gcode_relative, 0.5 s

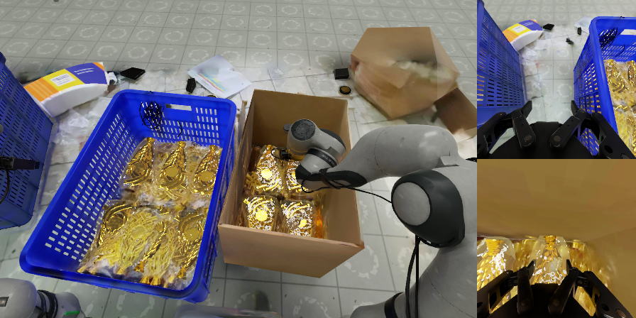R 616 -314 114, 34 -14 -93, -7 -99 12, 71. L 350 526 397, 48 -1 -88, -1 -100 1, 89. Camera -11 -115 1032, 56 4 -83, 7 -100 0

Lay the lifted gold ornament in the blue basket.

T1 G91 G1 X-13.6 Y21.7 Z77.9 A0.5 B-0.1 C2.7 S30.3
T2 G91 G1 X11.1 Y-46.4 Z64.6 A-4.2 B7.0 C6.6 S89.2
